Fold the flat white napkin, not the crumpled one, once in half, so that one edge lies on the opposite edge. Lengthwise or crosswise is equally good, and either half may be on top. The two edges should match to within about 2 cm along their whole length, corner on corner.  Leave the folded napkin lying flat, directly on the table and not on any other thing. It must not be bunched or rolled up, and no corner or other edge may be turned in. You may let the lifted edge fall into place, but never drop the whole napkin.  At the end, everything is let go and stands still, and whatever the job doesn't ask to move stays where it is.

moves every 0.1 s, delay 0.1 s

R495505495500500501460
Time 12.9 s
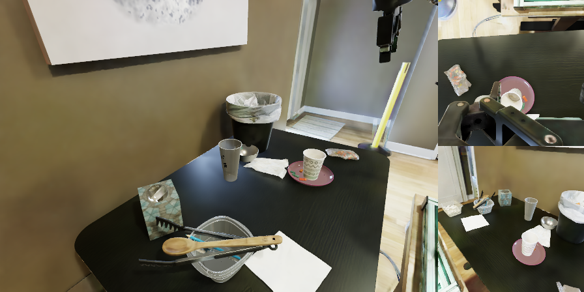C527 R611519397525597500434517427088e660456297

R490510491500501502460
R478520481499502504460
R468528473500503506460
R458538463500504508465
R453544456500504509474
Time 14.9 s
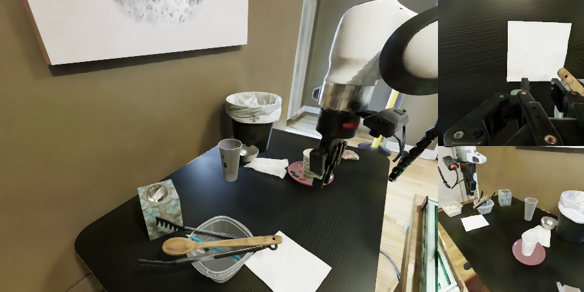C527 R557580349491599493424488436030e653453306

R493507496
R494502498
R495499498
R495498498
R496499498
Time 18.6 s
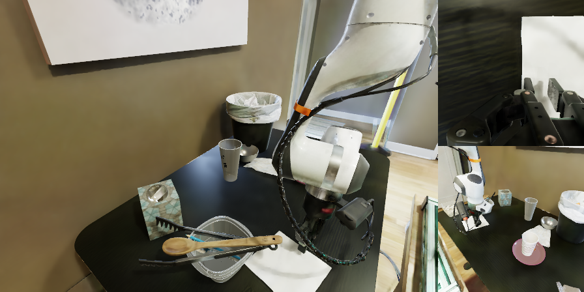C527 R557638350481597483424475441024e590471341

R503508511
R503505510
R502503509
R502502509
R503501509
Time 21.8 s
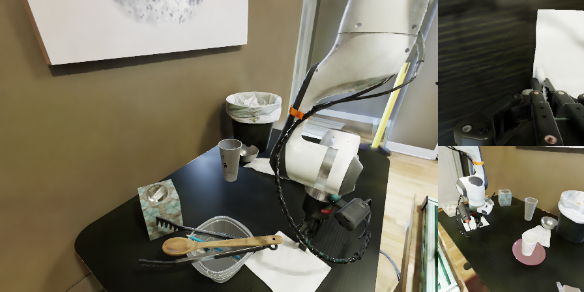C527 R558640353481597485424476439008e588472342

R541474509
R545467508
R545462506498498502492
R537459500498498503492
R529458493497499503492
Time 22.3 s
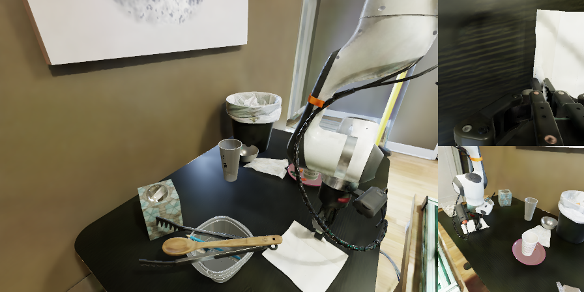C527 R572633357484598488423480439008e597466341

R509460482497499503492
R493462473496499503492
R481469466496499503492
R475476461497499502492
R476486461497498501492
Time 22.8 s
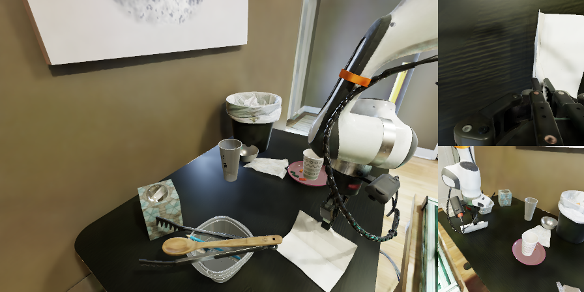C527 R571621354482598488423478439008e610457333

R477495464497498500492
R483505473499499498492
R485512480500499497492
R489517487506500491492
R492522491511500484492
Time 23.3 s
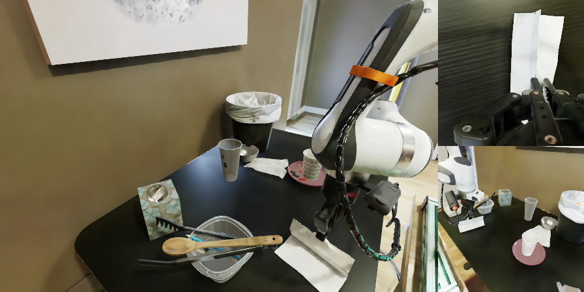C527 R563619344482597487424478438008e610456327

R494523492515500480492
R496523491517500477492e467516450
R499521492520501475492e469518431
R502520493523501473492e471523416
R502518493525501470492e472529406
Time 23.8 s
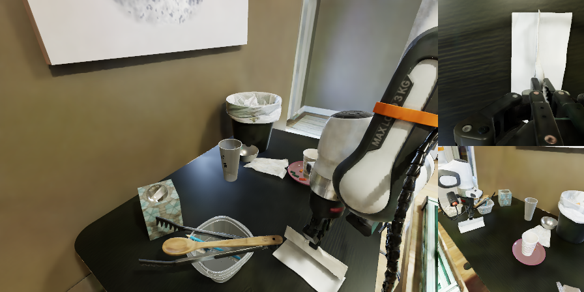C527 R559625341499600499423499437008e601461317

R498517496527501468492e472537401
R492514501530500468492e471545400
R486512505532500469492e470553404
R481511508530499473492
R481511509527499476492
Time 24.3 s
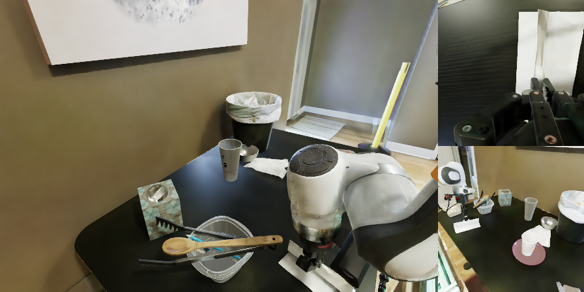C527 R557628333528594519427533440008e596468296

R483510511519500482492
R485507510513500487492
R488504508508500491492
R496501506505501493492
R500501504504501494492
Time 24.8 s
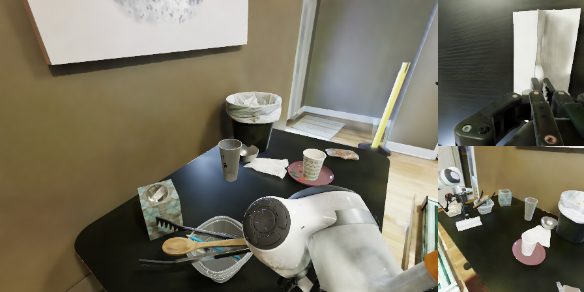C527 R549632331539585534434552446008e589481281

R502501502503501494492
R502502501503501494492
R502502501503501494492
R502503501503502494492
R502503501503502494492
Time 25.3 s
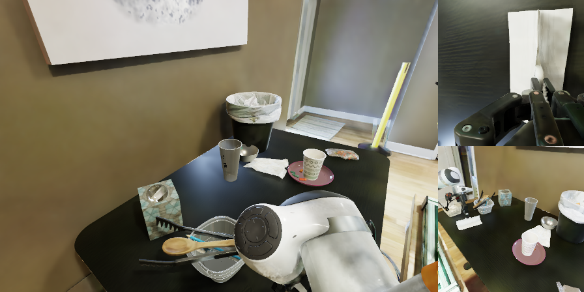C527 R546632329539585535434553446008e588483280

R504503503502502494492
R506502505502502494492
R508502506502502494492
R509501506502502494492
R509501506502502494492
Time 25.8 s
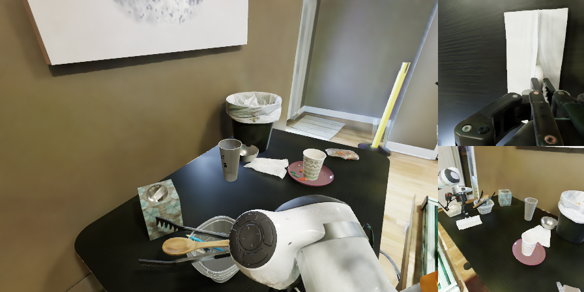C527 R544633328540584536434554447009e588484279

R509501506502502494492
R507501506501501495492
R504500505501501497492
R502500503
hold
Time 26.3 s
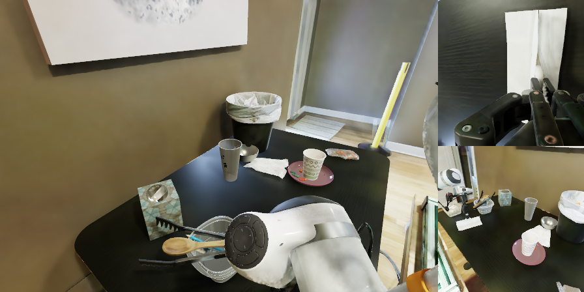C527 R547633330545582536436557449009e586485280

hold
hold
hold
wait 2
R500499500500499500517
R500499500500499500517
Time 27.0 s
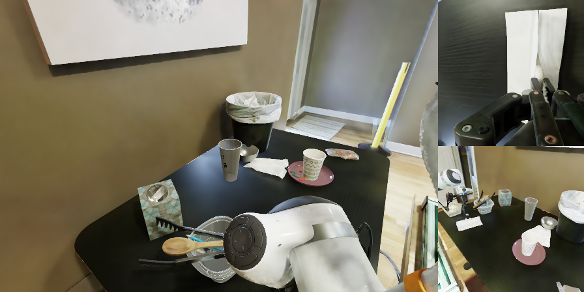C527 R547633330545582536436558449009e586485280

R500499500500500500516
R500499500500500500507
hold
hold
hold
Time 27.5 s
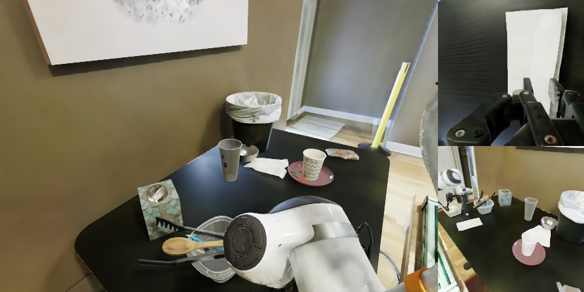C527 R547633330545582536436558449025e586485280

hold
hold
hold
hold
R500492500498500502515
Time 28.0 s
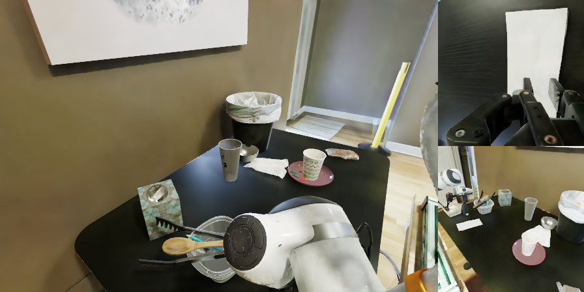C527 R547633330545582536436558449025e586484280

R500485499497500504515
R501471499493500509512
R503458497489500512500
R506448496485499516500
R508443493482498518500
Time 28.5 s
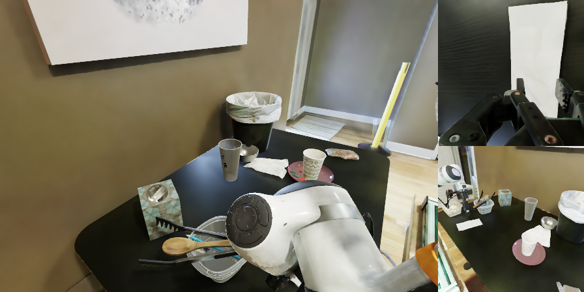C527 R544626331539585535432552448041e591478283

R511441490480498519500
R514442486478498519500
R515453482479499517500
R515465476480500514500
R513482472482501510500
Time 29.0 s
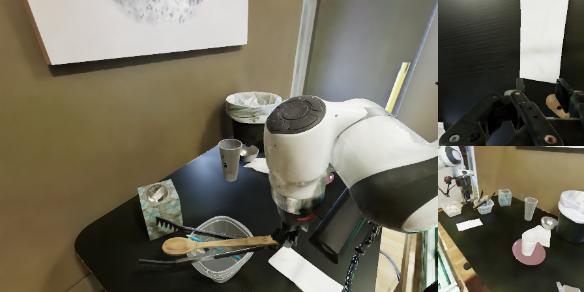C527 R544604335521595525426532441041e611457305

R508493473486501507500
R504498478490500505500
R500501486494500504500
R499502491497500503500
R498502493498500503500
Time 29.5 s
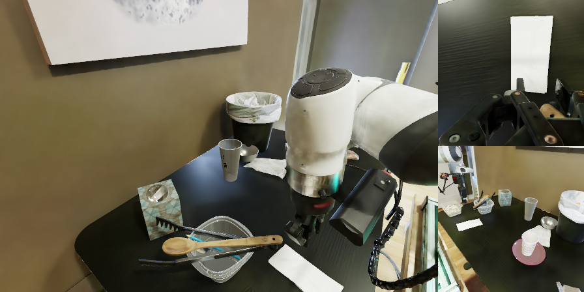C527 R547600330516598513424521438041e621453326

R498502495498500503500
R498501496
hold
hold
hold
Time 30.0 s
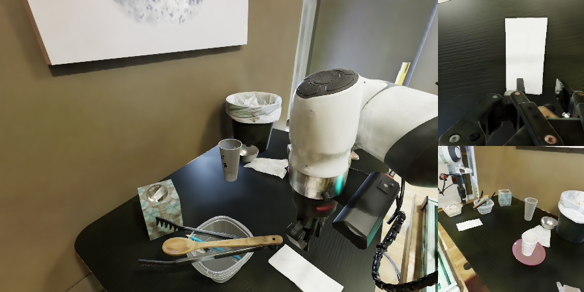C527 R547601328513598511423517438041e621453327

hold
hold
hold
hold
hold
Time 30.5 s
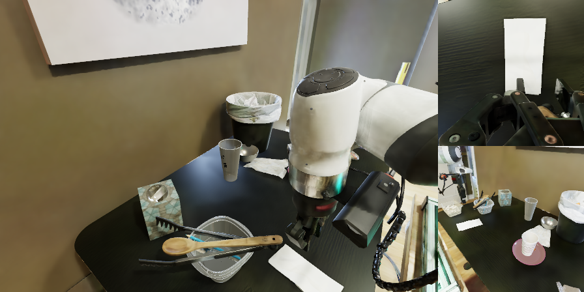C527 R547601328513599511423517438041e622453328

hold
hold
hold
hold
hold
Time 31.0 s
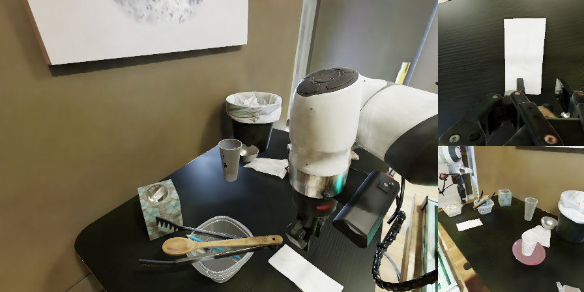C527 R547601328513599511423517438041e622453328

hold
hold
hold
hold
hold
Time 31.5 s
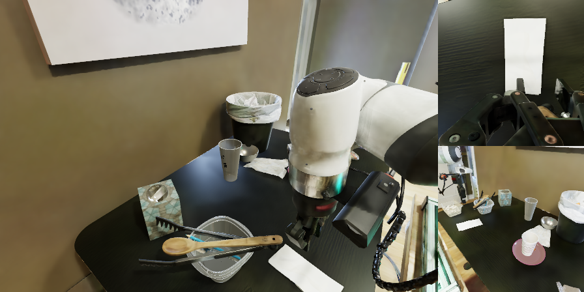C527 R547601328513599511423517438041e622453328

done
